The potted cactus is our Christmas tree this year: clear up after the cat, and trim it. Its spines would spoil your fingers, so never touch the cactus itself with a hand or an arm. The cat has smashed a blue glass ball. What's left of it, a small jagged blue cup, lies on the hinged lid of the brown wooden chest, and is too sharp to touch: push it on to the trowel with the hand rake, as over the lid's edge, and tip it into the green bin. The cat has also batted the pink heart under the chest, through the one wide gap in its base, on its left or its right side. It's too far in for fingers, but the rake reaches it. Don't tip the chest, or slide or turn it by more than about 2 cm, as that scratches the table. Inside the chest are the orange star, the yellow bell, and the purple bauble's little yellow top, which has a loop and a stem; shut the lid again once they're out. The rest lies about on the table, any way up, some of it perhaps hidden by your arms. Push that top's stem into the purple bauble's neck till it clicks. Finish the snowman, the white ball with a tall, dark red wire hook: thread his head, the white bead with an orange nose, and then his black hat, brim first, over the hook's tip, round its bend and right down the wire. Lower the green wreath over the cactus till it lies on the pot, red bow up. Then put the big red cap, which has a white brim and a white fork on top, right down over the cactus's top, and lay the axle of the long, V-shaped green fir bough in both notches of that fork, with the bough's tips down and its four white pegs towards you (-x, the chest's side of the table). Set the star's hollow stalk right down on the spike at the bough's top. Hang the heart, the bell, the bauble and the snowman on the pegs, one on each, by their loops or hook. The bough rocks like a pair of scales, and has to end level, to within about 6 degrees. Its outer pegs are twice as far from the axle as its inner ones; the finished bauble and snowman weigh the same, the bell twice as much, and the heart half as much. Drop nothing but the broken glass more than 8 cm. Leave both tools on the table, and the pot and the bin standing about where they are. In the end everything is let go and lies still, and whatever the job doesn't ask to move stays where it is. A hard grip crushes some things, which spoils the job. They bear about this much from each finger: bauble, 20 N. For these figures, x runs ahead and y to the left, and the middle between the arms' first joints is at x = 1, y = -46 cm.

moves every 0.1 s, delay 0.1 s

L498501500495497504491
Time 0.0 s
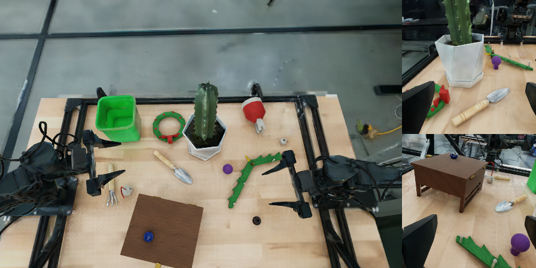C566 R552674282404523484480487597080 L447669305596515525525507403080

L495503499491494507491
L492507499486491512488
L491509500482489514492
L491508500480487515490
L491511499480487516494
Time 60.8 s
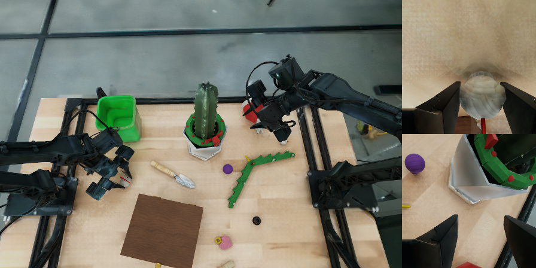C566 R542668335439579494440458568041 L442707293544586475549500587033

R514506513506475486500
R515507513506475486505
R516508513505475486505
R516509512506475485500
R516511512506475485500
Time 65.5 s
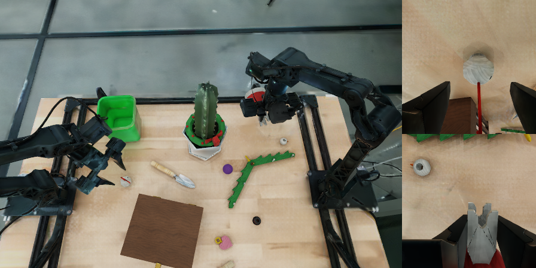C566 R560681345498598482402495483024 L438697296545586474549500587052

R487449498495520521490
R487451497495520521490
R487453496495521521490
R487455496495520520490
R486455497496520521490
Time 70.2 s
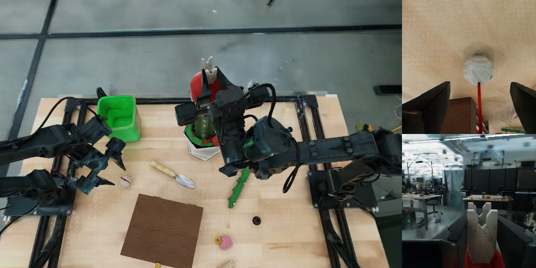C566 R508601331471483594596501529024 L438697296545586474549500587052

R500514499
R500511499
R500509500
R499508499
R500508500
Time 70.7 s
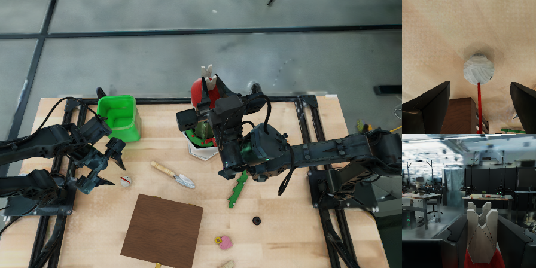C566 R508607331471483594596501529024 L438697296545586474549500587052

R500505500
R499504499
R499503500
R499504500
R499503500
R499503500
R499503500
R499503500
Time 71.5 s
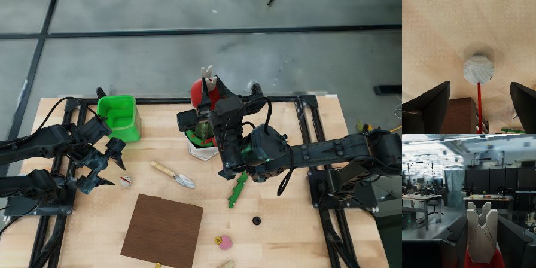C566 R508607331471483594595502530024 L438697296545586474549500587052

hold
hold
R500501500500500500514
R500501499500500500505
R500500497500500500513
R503494496500499501507
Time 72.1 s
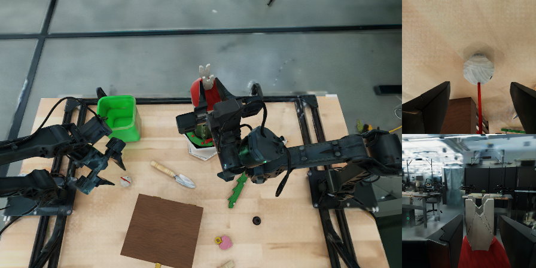C566 R508610331471484594596500529032 L438697296545586474549500587052

R504494488500499501506
R506492481
R508490474
R509490471
R505487479501499500500
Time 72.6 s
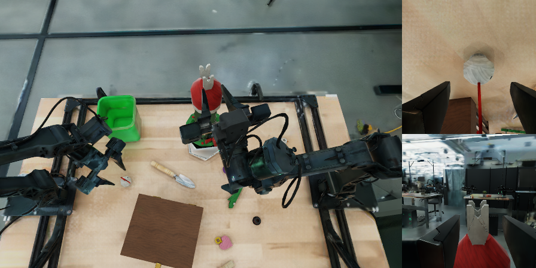C566 R510606322470484594595500530038 L438697296545586474549500587052

R501484489501498499500
R497489497502495497500
R497495500504491496500
R500515499508486492507
R505529497510482489507
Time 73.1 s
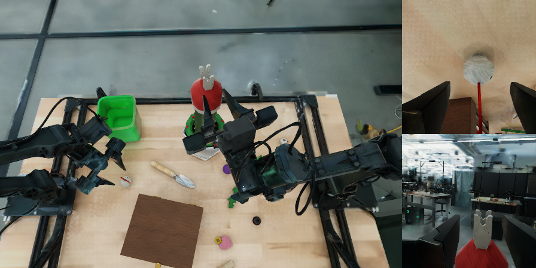C566 R510603318460481590592492539040 L438697296545586474549500587052

R516542491508479486508
R524547486506477483500
R528550487504479480500
R527549489503480478500
R527550492502483476500
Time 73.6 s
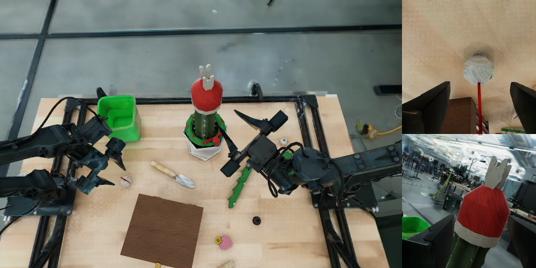C566 R520626313427489567566462565048 L438697296545586474549500587052

R526549494501485475500
R526551496498488473506
R525553497496489473506
R529554499492490474500
R533552500489490475500
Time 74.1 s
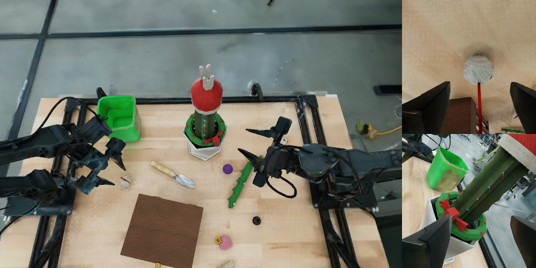C566 R535652312417528548526442577054 L438697296545586474549500587052

R538549501485489477500
R540547502483487479500
R542544504482486481500
R544544506482487482500
R538544505485490487500
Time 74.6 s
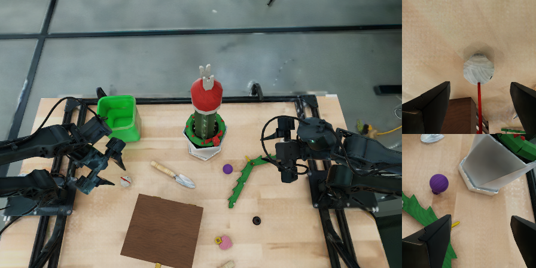C566 R555677314429568519489463592054 L438697296545586474549500587052

R532544503488493490500
R518536500494496494500
R508528500498498497500
R501514499
R500503501
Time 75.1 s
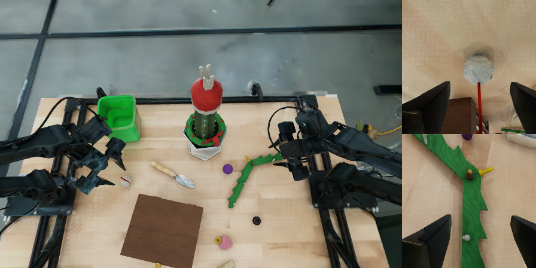C566 R567695315439580503476479595054 L438697296545586474549500587052

hold
R499498501
R499498501
R499498501
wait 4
R494511500
R487520501501499499500
R485524501
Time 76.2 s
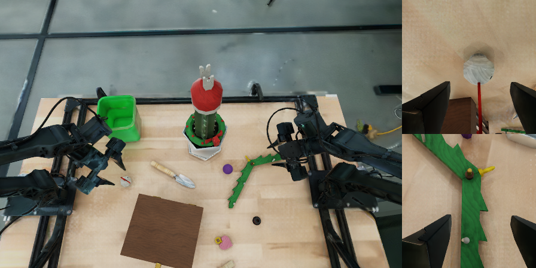C566 R565697315439579503476478594054 L438697296545586474549500587052

R487522501
R491517500
R494513500
R498507501
R500503500
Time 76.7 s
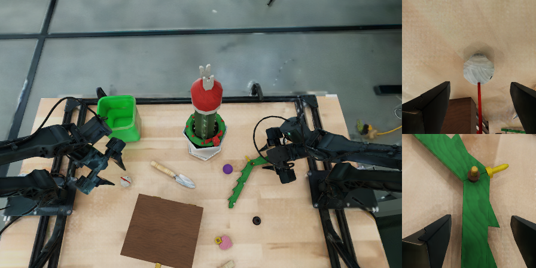C566 R560706315440580503475477594054 L438697296545586474549500587052

R500500500500500500466
R501501499500500500466
R501501499500500500478
R500500500500500500488
R501500499500500500488
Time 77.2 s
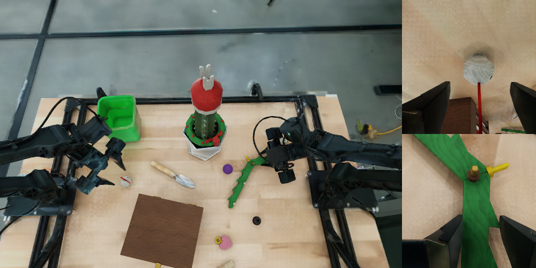C566 R560706315440580503475477594033 L438697296545586474549500587052

R500499500500500500488
R500494500
R500487500
R500480500
R499476501
R499478501
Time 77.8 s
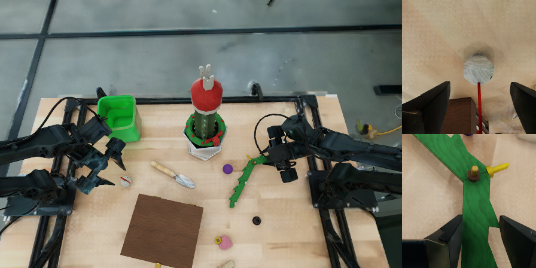C566 R560701315440580503475478594033 L438697296545586474549500587052

R499482500
R500490500
R500496500
hold
hold
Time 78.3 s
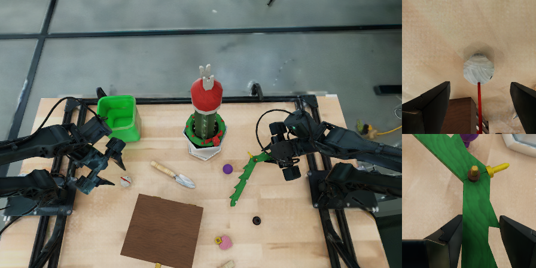C566 R560695315440580503475478594033 L438697296545586474549500587052

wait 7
R498485500503500501490 L501489497503503503500
R497470499505499501490 L501479495506506508500
R491452499511498502490 L501474493510511513500
R487442500517498503490 L499476492513515516500
R483437502521498505490 L499480493517517516500
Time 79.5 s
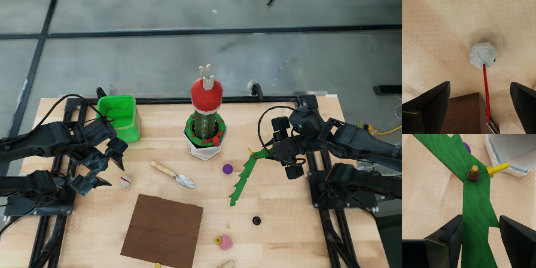C566 R557681315437577510473467590033 L438689293530593478559500581052

R483438503521499506490 L498485493518518516500
R482438504522500507490 L498489495519518514500
R481437505523501507490 L498490496520519513500
R479437506522502508490 L499492496520519511500
R479438507522502509490 L499494496521519511500
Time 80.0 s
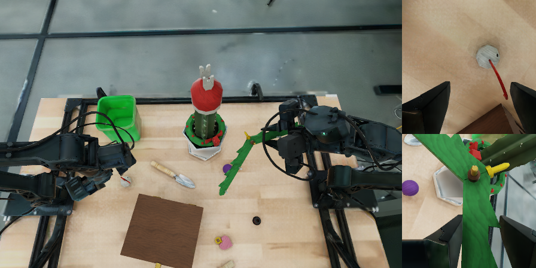C566 R547650317428560536479433571033 L437683290501600503582497557052

R478439508521503510490 L498496496521519509500
R477439508521504511490 L498497496521520507500
R476439510520505513490 L498499497521520506500
R476440511520506514490 L499500497521521505500
R475441513518508515490 L500502498521521503500
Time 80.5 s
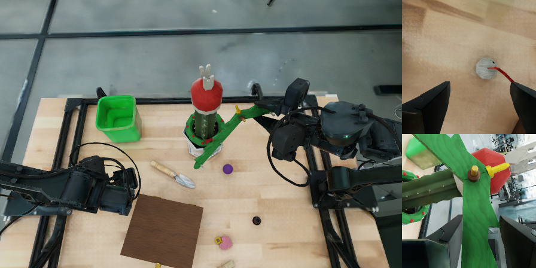C566 R535619321422527556499410543033 L437681288495592539597496523052

R473442515517509516490 L500503498521521501500
R473450519514508517490 L500506498521521500500
R474459522512508517490 L501507498521522499500
R479480523508507513490 L501511499520522498500
R483496522505506509490 L501513499519522497500
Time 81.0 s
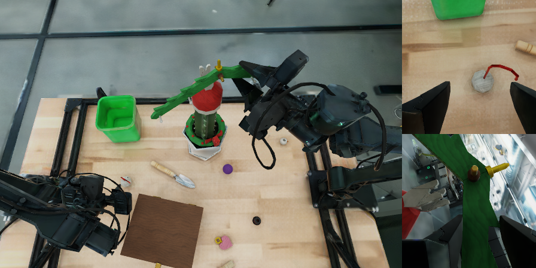C566 R521595329428490568530406517033 L437684287513572568599497484052

R489511520502503505490 L501519500518521496500
R494518517501502503490 L501522502517520496500
R497513509 L502523504512514496500
R499505503 L503522504507509498500
L501513503503504499500
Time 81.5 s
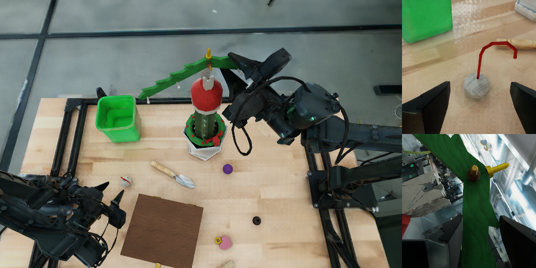C566 R517599337432482571537408513033 L437694287540551576589500454052

L500504501
hold
hold
hold
hold
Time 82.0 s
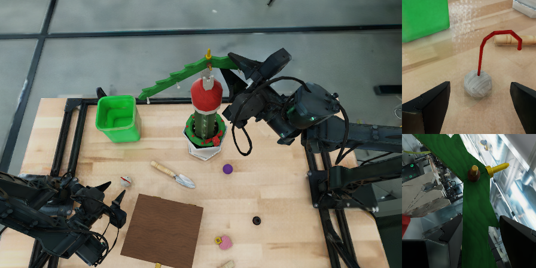C566 R517599337432482571537408513033 L437696288542550576588500452052

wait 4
R500507501 L504507506500501500500
R499513501 L507513512501502500500
R498514500501500499490 L509517513
R499511501 L509517512
R499509500 L508514511
R500509500 L506512509
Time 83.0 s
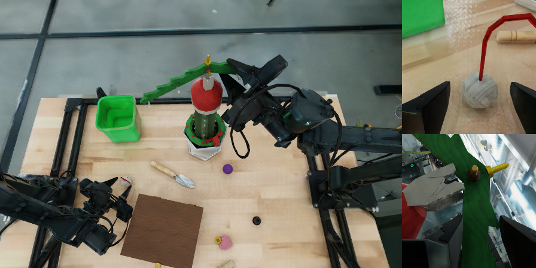C566 R517604337432482571537408512033 L441703293543549576587501450052

R499510500 L504509507
R499508500 L503508505
R499508500 L502504502
R500508500
R500506500 L500500500500500499469
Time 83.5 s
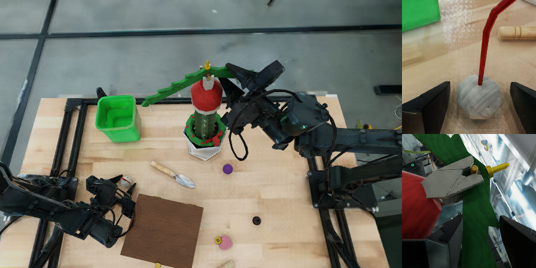C566 R517608337432482571537408512033 L443706296543549576586501450052

R499503500 L500500501500500499469
L499500500500501500480
L500499500500500500489
L500500500500500500489
L500500500500500500489
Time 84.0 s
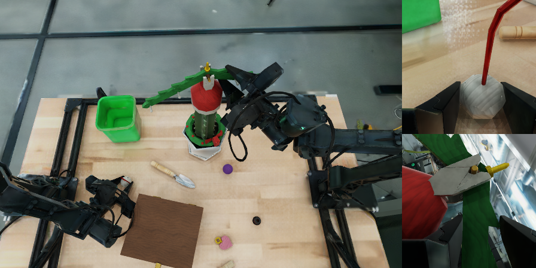C566 R517609337432482571537408512033 L442706296544549576586502449033

L500493500
L500487500
L500481500
L500478500
L500479500
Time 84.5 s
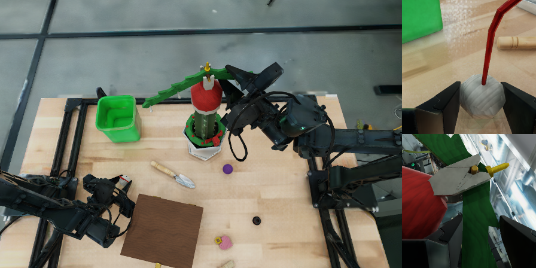C566 R517609337432482571537408512033 L442701296544549576586501449033

L501482500
L501490500
L500497500
hold
hold
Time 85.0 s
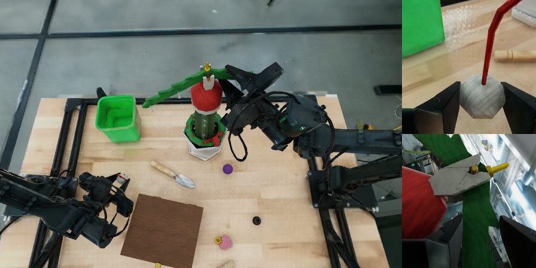C566 R517609337432482571537408512033 L442695296544549576586501450033

hold
hold
R500500500500501500514
R501499499
R501500499500500500517
R501500500500500500508
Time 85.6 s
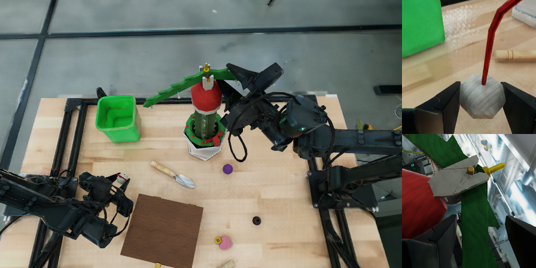C566 R517609337432482571537408512046 L442695296544549576586501450033

R505502495
R508505491
R515506482
R521506476
R524509474499500499500
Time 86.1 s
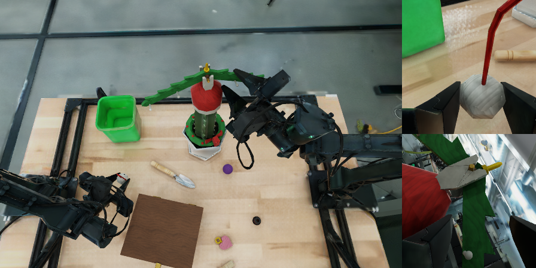C566 R521610332432482571537408512052 L442695296544549576586501450033

R525511475498499499500
R531521483493496494500
R536530490487492489500
R539539499483490485500
R538542502482488484500
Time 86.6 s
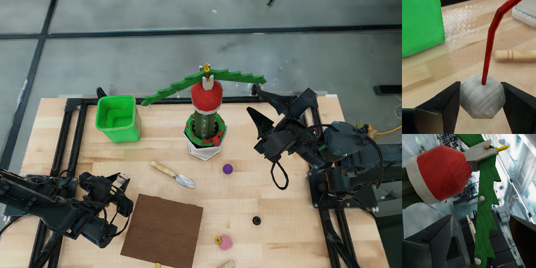C566 R537620324427498568526407525052 L442695296544549576586501450033

R537542506481488483500
R535543506480487483500
R534541508481487483500
R533542508481486483500
R533542509481487483500
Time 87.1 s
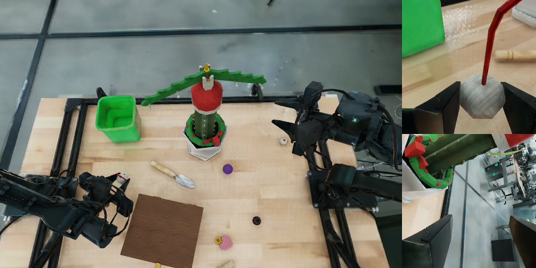C566 R556641328420540545491418557052 L442695296544549576586501450033

R532544510480487483500
R531545511480487483500
R531544511481487483500
R530544510481488483500
R530545511481488483500
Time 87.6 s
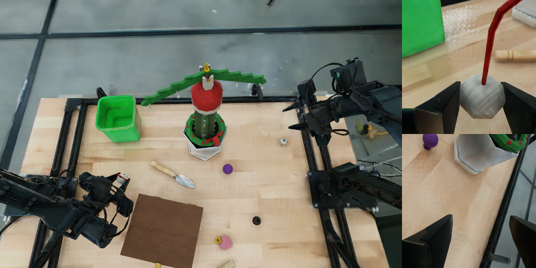C566 R572663334432573509455449573052 L442695296544549576586501450033

R530547510480488483500
R529549509480487483500
R524548506482489484500
R519547505484491486500
R509537501490494491500
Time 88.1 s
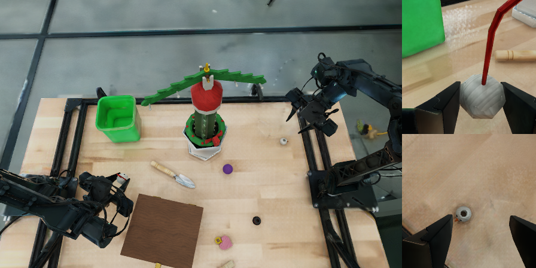C566 R585686339458586471431491572052 L442695296544549576586501450033

R502528498495496495500
R499514499
R500506499
hold
hold
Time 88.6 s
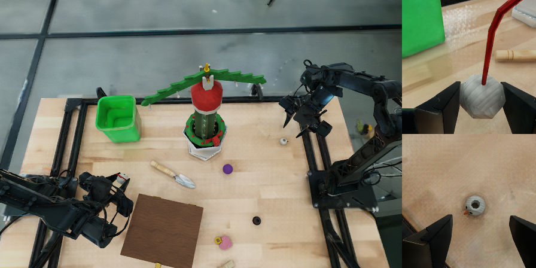C566 R587696339466587464427500568052 L442695296543549576586501450033

hold
R498508496500501500500
R495516492
R493520490
R493520492500501501500
R494517494
R494515495
